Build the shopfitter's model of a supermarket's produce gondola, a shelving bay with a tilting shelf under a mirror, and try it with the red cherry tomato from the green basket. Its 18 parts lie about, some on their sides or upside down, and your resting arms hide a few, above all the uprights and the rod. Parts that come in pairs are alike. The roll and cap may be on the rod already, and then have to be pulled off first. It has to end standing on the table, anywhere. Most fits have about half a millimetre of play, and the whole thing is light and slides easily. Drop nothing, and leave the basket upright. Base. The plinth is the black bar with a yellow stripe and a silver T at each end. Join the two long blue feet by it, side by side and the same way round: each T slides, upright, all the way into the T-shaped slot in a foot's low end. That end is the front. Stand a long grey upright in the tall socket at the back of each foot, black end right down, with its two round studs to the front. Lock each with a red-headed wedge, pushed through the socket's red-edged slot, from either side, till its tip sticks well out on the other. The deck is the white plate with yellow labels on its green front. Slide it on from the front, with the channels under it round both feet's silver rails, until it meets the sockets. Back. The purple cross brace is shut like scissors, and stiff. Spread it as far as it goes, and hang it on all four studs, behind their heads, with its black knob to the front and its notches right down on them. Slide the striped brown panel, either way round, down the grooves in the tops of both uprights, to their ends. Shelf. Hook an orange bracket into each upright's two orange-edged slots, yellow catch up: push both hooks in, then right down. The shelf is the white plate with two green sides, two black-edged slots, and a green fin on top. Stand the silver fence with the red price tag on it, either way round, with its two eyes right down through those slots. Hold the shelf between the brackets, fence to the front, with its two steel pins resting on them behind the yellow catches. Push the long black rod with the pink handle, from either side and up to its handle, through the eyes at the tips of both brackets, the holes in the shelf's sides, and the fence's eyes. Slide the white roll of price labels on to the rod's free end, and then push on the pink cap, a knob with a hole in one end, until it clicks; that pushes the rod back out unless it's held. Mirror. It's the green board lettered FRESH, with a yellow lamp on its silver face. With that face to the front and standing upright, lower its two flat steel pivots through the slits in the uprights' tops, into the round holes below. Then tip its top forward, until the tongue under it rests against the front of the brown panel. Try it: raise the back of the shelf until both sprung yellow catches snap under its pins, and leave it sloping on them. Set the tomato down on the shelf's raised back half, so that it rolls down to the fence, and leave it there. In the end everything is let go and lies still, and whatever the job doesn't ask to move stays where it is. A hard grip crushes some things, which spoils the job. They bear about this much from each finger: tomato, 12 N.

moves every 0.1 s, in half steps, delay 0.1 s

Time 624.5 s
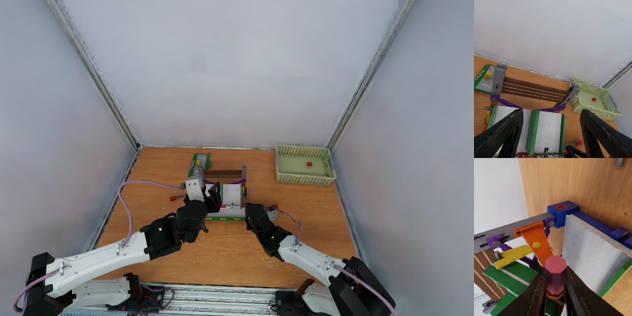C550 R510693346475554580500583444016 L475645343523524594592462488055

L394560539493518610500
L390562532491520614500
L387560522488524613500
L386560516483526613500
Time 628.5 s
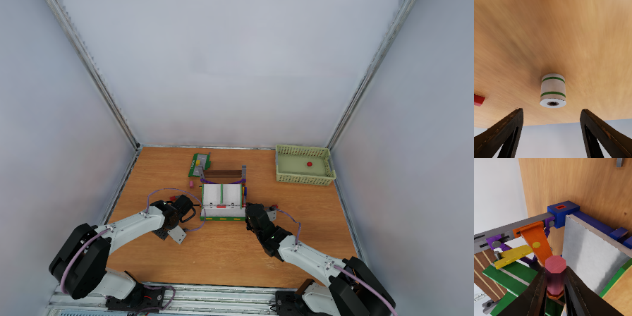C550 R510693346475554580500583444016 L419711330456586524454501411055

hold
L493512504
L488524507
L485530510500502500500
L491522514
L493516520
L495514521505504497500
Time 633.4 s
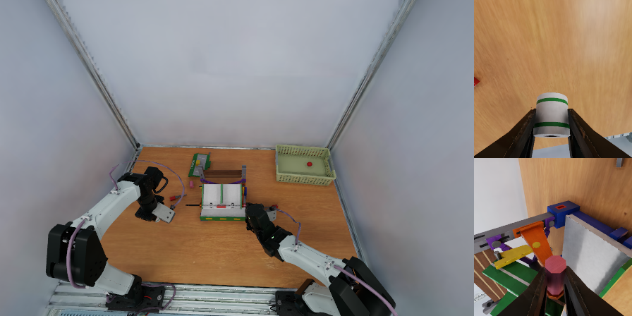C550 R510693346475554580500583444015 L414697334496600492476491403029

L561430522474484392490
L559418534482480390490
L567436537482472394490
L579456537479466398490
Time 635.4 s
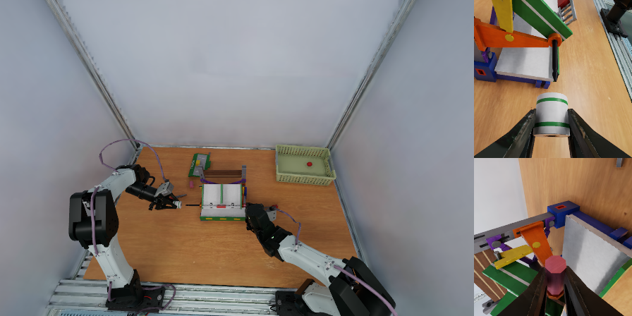C550 R510693346475554580500583444015 L436692345584553485499475403029

L503498496
hold
hold
hold
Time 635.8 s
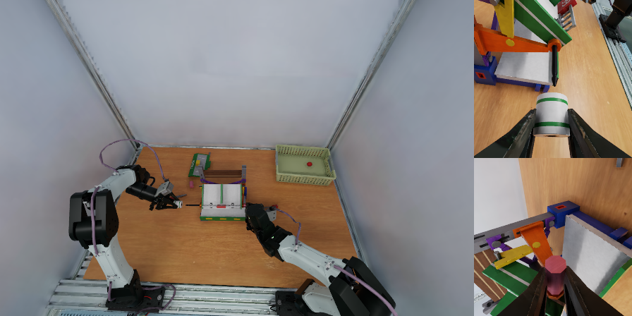C550 R510693346475554580500583444015 L437692345585551486499474403029

hold
L508504498500500500490
L516504496501498497490
L519504497
L515500503505496497490
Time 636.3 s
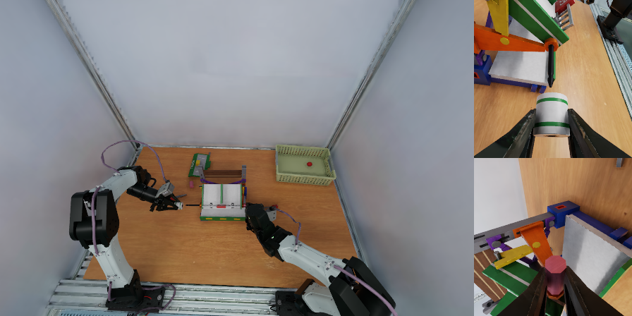C550 R510693346475554580500583444015 L439693343585550483499470405029

L508492511510496497490
L508490514511498499490
L509488513511498499490
L511488512512498501490
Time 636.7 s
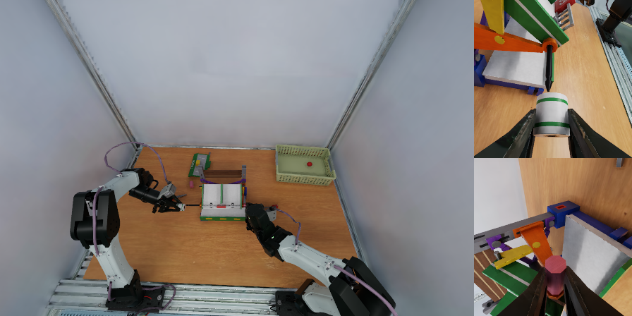C550 R510693346475554580500583444015 L440694343586549483500469405029

L513488511512498501490
L513488511512498501490
L516488512512500501490
L515488510512500498490
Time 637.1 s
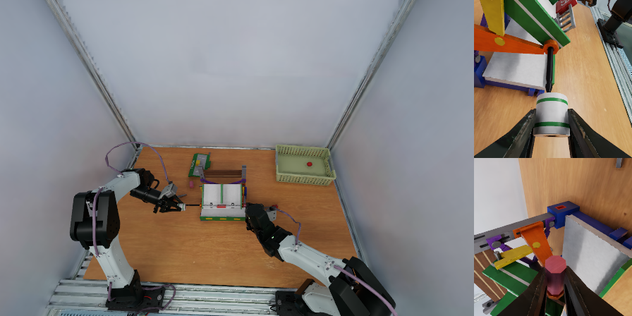C550 R510693346475554580500583444015 L441694343585550484501469405029

L515488510512502498490
L512488510512502498490
L512488510512502498490
L512488510512502498490
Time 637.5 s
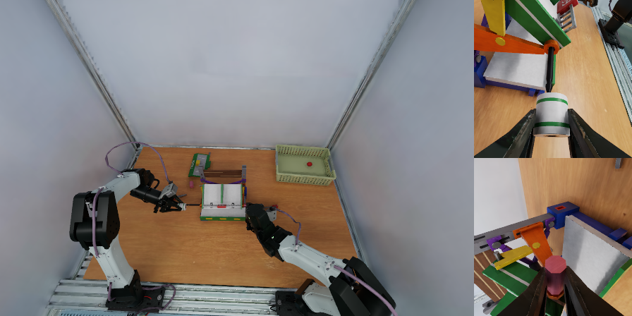C550 R511693346476554580500583444015 L441694343585550485501469405029

L512488510512502498490
L512488510511502499490
R496500500 L510490506508502498490
R494498501 L508490502
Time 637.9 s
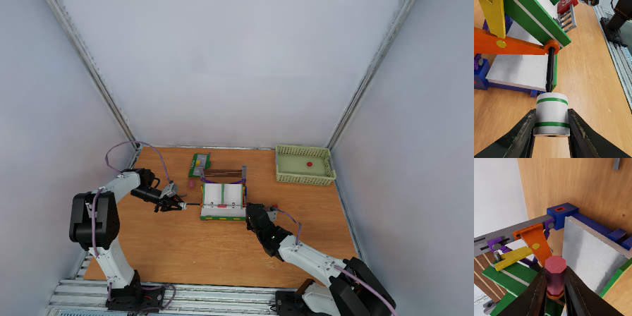C550 R511693346476554580498583444016 L441693344585551486501472404029

R493498499 L507492501
R493498499 L506492499
R493498499 L506492499
R493498499 L506492499
R493498499 L506492499
R493498499 L506492499
R493498499 L506492499
R493498499 L506492499
R493498499 L506492499
R493498499 L506492499
R493498499 L496494500
R493498499 L484496500
R493498499 L478496501500500500490
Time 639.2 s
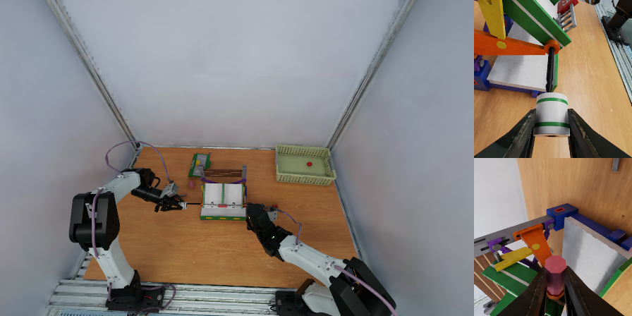C550 R511693346477555580498583444016 L442693345585551487501474403029

R493498499 L470498500
R493498499 L466498500
R493498499 L470494507497500499490
R493498499 L473492517498500496490
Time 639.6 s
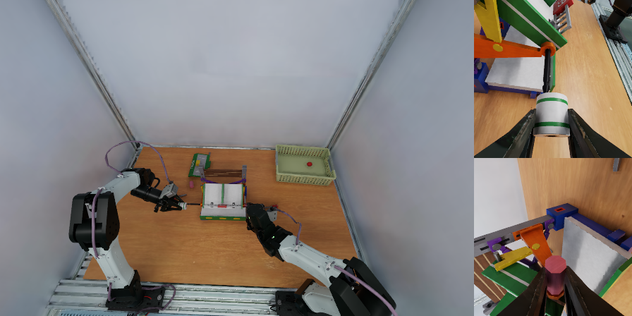C550 R511693346476555580499583444016 L442693344585551486498476403029

R493498499 L475498518
R494498501 L477506512493498499490
R494498501 L478512505491496500490
R494498501 L478512505492496502490
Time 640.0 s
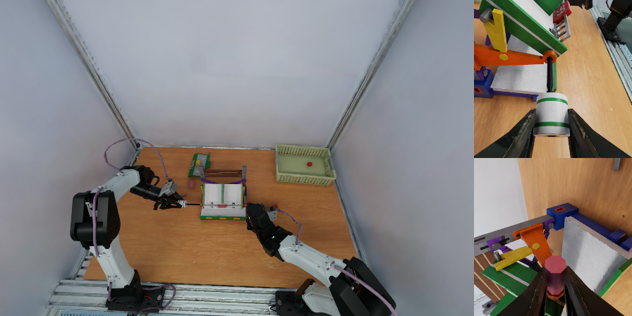C550 R511693346476554580499583444016 L442691345586549485496478403029

R496498500 L480512504492496502490
R496498500 L480512506492496502490
R496498500 L482512505492496502490
R496498500 L480512506492496502490
R496498500 L480512506492496502490
R496498500 L480512506492496502490
R496498500 L480512506492496502490
R496498500 L482510505494496501490
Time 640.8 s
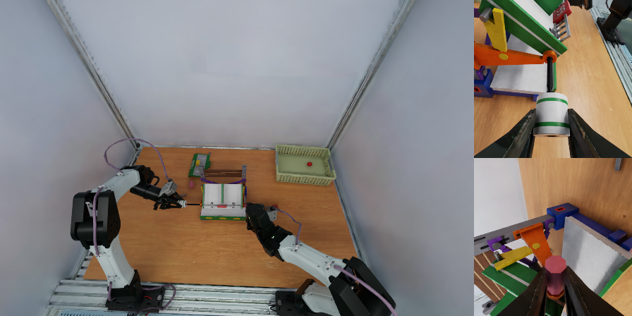C550 R511693346476554581500583444016 L441691345586549485496477403029

L484508504
L488502502
L493500499
hold
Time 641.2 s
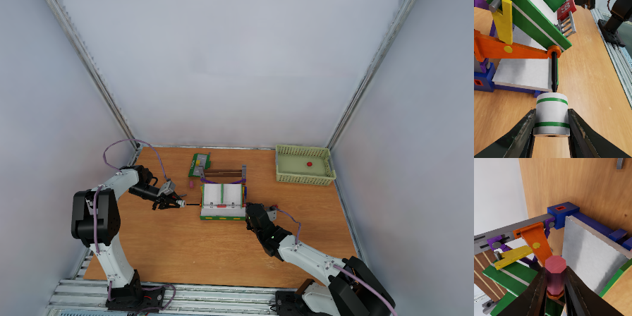C550 R511693346476554581500583444016 L439692346586548486498474403029

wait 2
L503504496
L505504493499498503490
L508504494
L510504493
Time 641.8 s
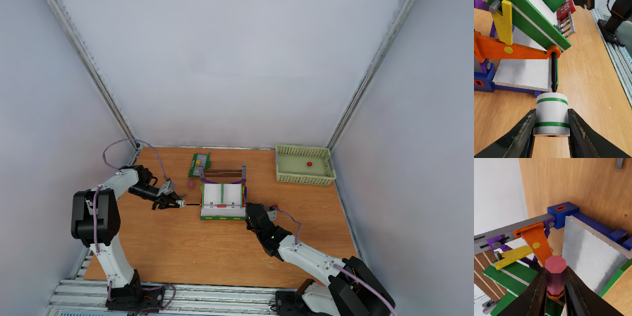C550 R511693346476554581500583444016 L439692346586548486498474403029

L512502493
L517500493
L517498493
L521496493
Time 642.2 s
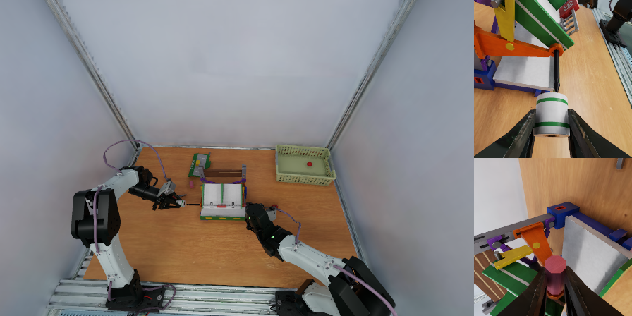C550 R511693346476554581500583444016 L440693346586549486500473404029

L521494493
L521494493
L517494493
L514494492
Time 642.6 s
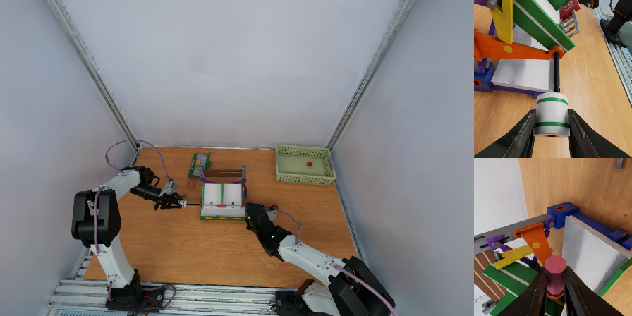C550 R511693346476554580500583444016 L441693346586549486500473404029

L514494492
L515494494
L515494494
L514494492
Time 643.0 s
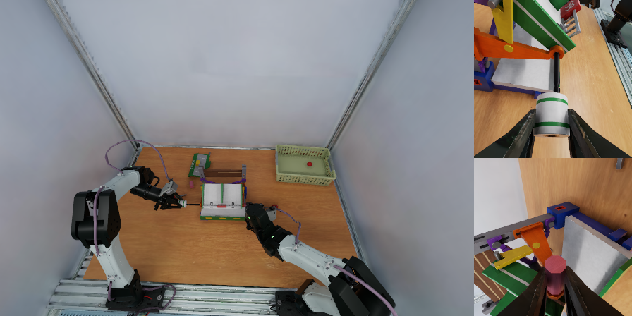C550 R511693346476554580500583444016 L441693346586550487501473404029

L512494493
L513494495
L512496493
L512496493
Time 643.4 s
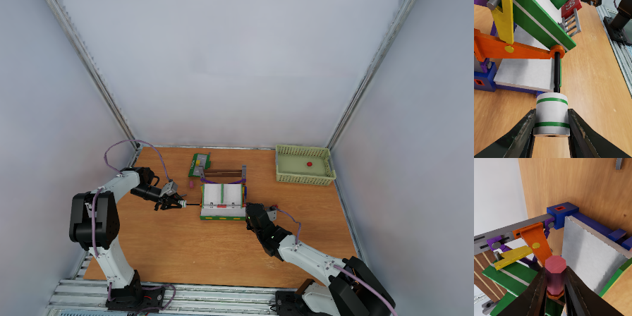C550 R511693346476554580500583444016 L441693346585551488501475403029

L511496494
L511496494
L511494494
L511496494
L511494494
L511496494
L511496494
L511494494
L511496494
L498496496
L489496497499502498490
L487496498
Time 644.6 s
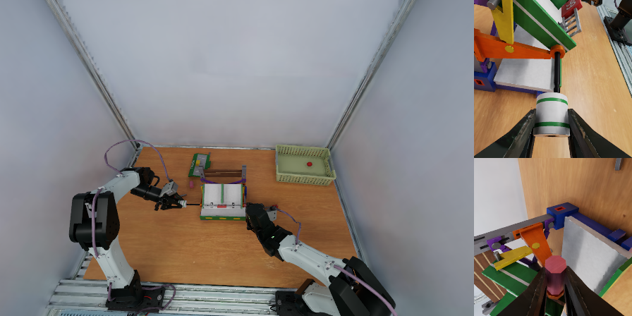C550 R511693346476554580500583444016 L441693346585551488501476403029

L480498497
L475498500
L471500504498498501490
L469502510
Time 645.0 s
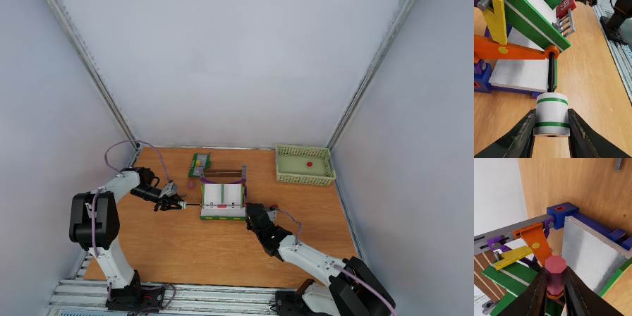C550 R511693346476554580500583444016 L441692344585550486499475403029

L470504507500498500490
L471502504498498496490
L473504505
L477504508
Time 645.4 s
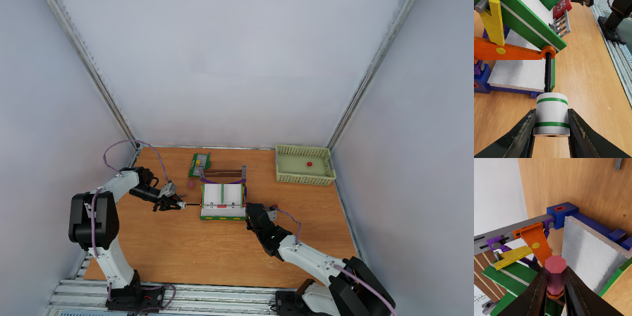C550 R511693346476554580500583444016 L441691344585550485498476403029

L481506510
L482508512
L482508512
L483508511
L483508511
L483508511
L483508511
L483508511
L483508511
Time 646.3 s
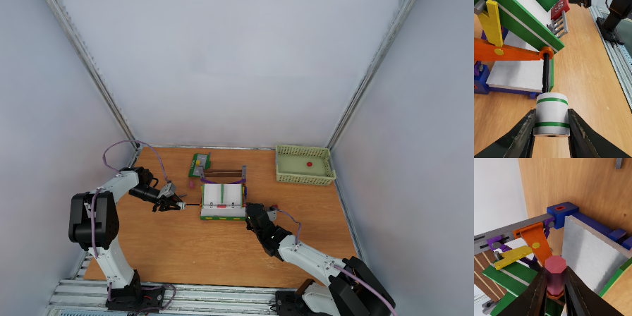C550 R511693346476554580500583444016 L440692344586549485498475403029

L485504510
L491500505
hold
hold
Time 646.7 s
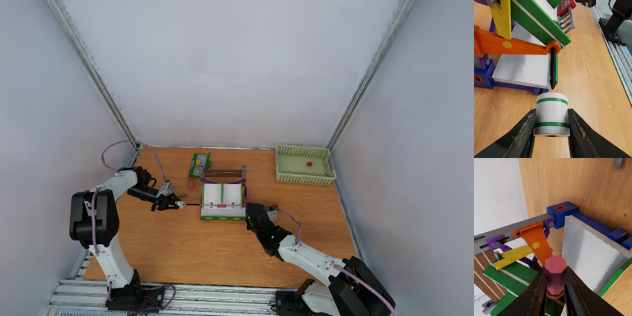C550 R511693346476554580500583444016 L438692345586549486499474403029

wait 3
L507498501
L513498502
L514498501
L514498501
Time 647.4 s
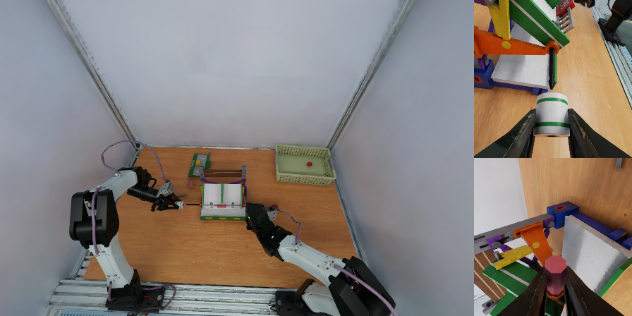C550 R511693346476554580500583444016 L438692345586549486499474404029

L515498503
L520498503
L520496503
L521496500
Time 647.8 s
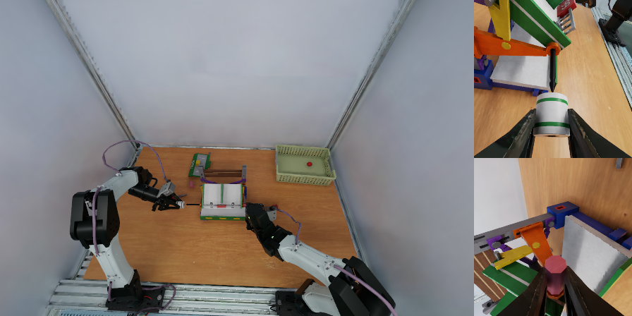C550 R511693346476554580500583444016 L440693345586549486499473404029

L521496500
L521496500
L517496498
L514494497
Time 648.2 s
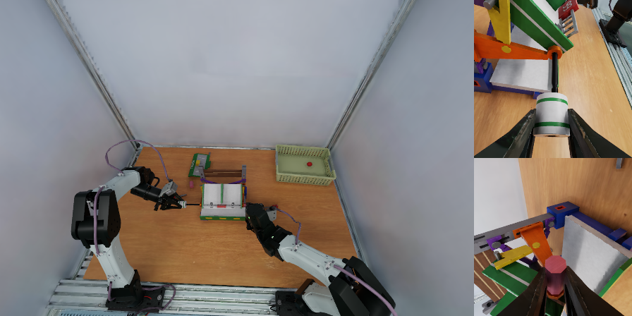C550 R511693346476554580500583444016 L441693346586549486500473404029

L512496498
L512496496
L512496496
L510496497
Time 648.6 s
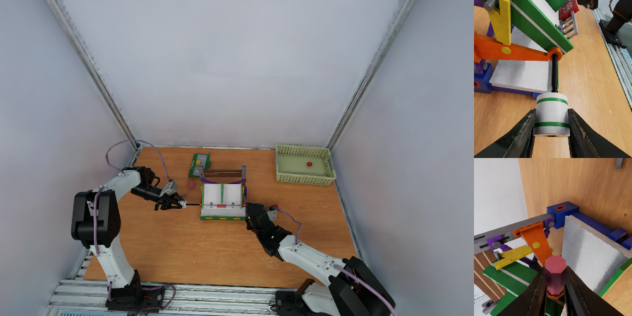C550 R511693346476554580500583444016 L442692346586549486500473404029

L508498498
L504498500
hold
hold
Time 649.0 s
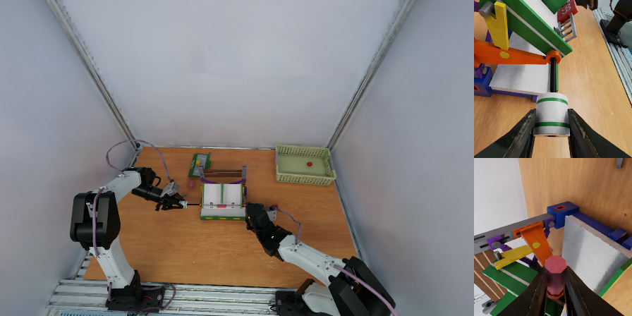C550 R511693346476554580500583444016 L443692345586549487500475403029

hold
L515500499
L531500499
L543500500
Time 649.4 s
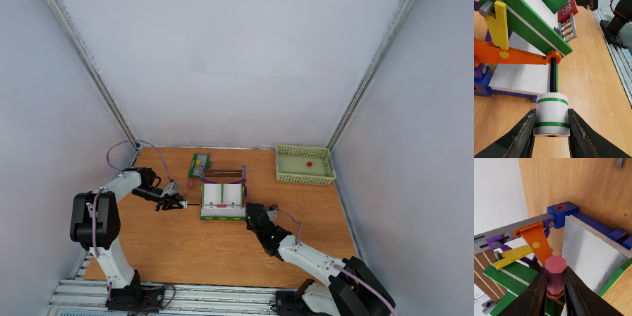C550 R511693346475554580500583444016 L444692345586549487500474403029

L543500500
L533500503
L520502503
L515502503
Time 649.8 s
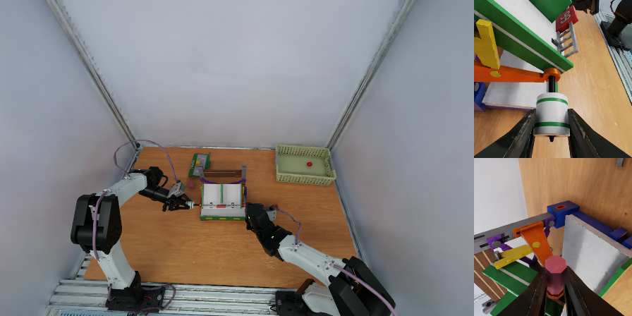C550 R510693346475554580500583444016 L450692345586549486499476403029

L513502502
L515502503
L517502502
L519502501
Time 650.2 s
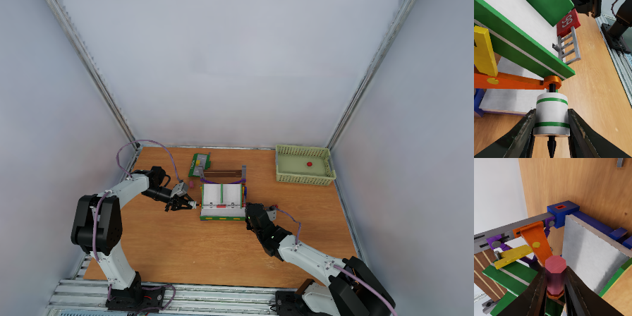C550 R510693346475554580500583444016 L453692345586549487499475403029

L513502502
L506502503
hold
hold
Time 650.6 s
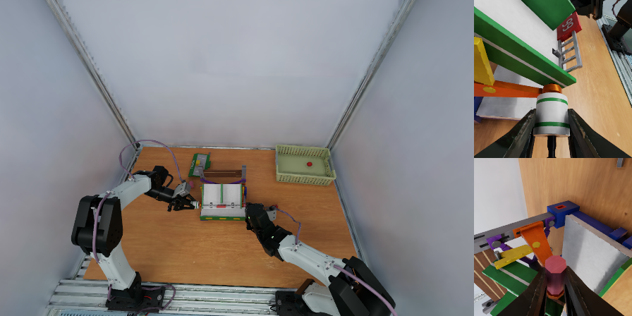C550 R510693346475554580500583444016 L455692345586549487500474403029

hold
hold
L500502500501502502524
L500500500501502502524
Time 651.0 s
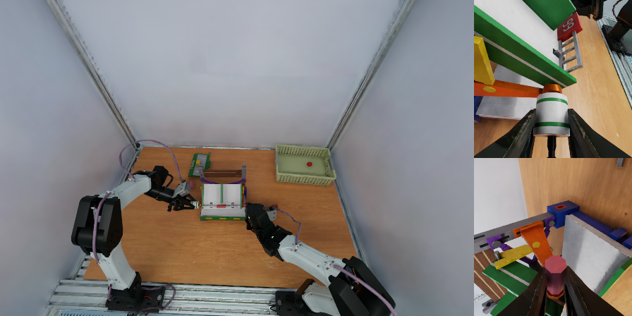C550 R510693346475554580500583444016 L455692345586549487500474403030

L500500500501500502523
hold
hold
hold
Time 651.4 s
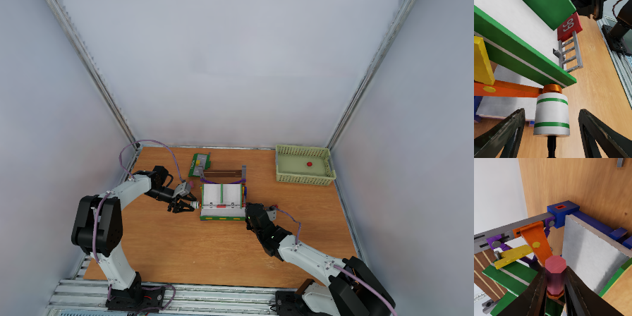C550 R510693346475554580500583444016 L455692345586549487500474403052

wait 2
L489494501
L479490502
L464482505
L455474508
L449474511
L452480508
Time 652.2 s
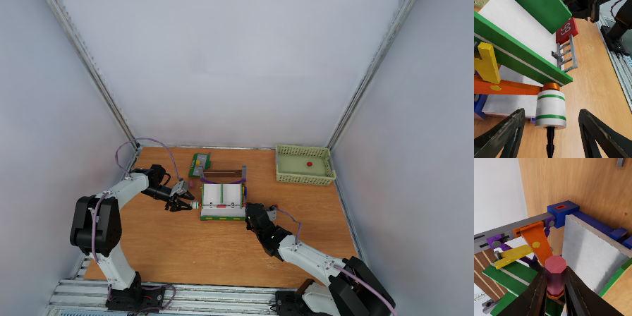C550 R510693346475554580500583444016 L452689346586549488500476403052

L457486500498502501500
L457488500502504499500
L436476503512502498494
L415460507522502495494
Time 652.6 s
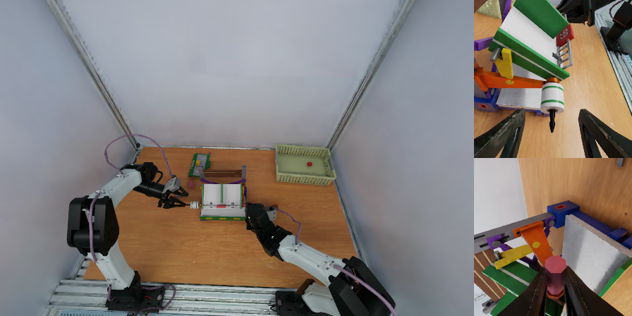C550 R510693346475554580500583444016 L446684347587548490500480402052

L400462513521500505495
L397468515516498514500
L410508528496492539500
L420544541476482556500
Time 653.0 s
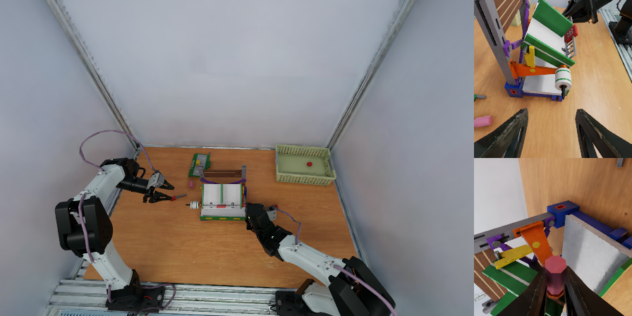C550 R510693346475554580500583444016 L432677351586551500504494400047

L419566564464466569500
L411576584461448575500
L404568601467432574500
L402558614475422572500
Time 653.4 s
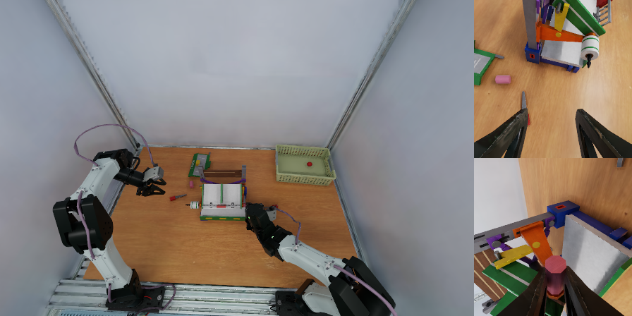C550 R510693346475554580500583444016 L422681360568573505521487403047

L400540622486412567500
L397528625494406560500
L395510626503400553500
L395496626511396546500
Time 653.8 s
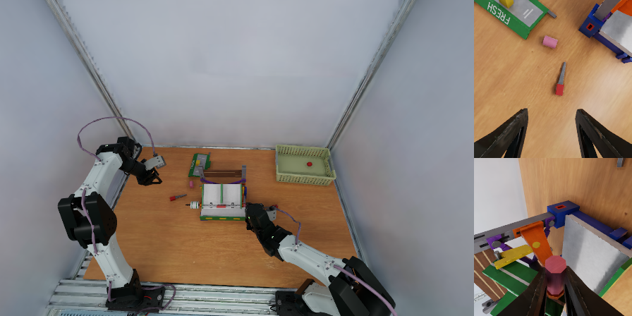C550 R510693346475554580500583444016 L411684375539590520557493418047

L398482623521396539500
L401472621527396533500
L439484603523402522500
L474500587520410512500
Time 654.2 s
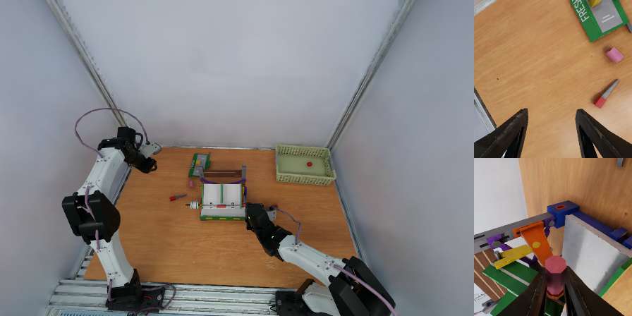C550 R510693346475554580500583444016 L399680391507591540589512457047

L537540553506422499500
L583568528496432488500
L611590504487436484500
L621608485482438483500
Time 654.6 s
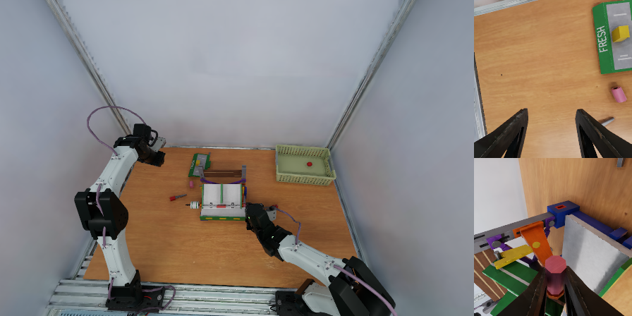C550 R510693346475554580500583444016 L409683395499591541598509481047

L614612471479438486500
L607610463481438490500
L588596464486442494500
L572588468489446497500
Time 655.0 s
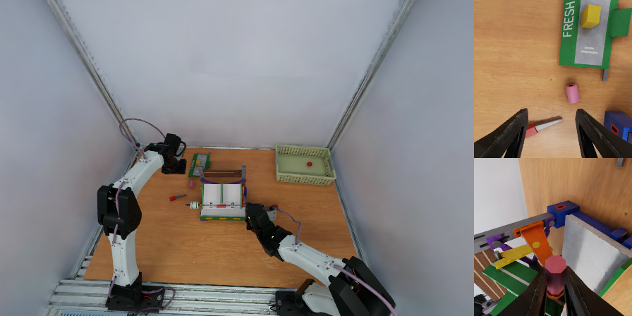C550 R510693346475554580500583444016 L434698387500596528600498505047

L540580485494456501500
L513578500498466505500
L492568511500476509500
L480560518503482510500
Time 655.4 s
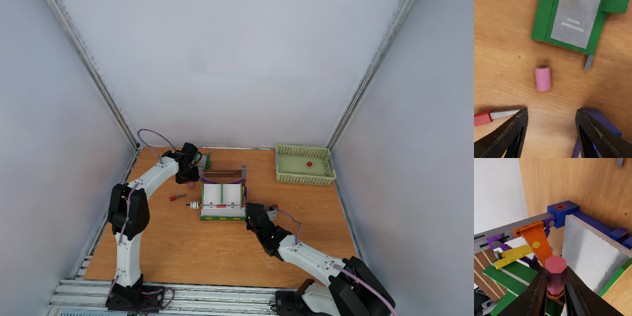C550 R510693346475554580500583444016 L443706382500597524598496518047

L481544519503488510500
L480532518503492510500
L481528515503494510500
L480526513501496511500
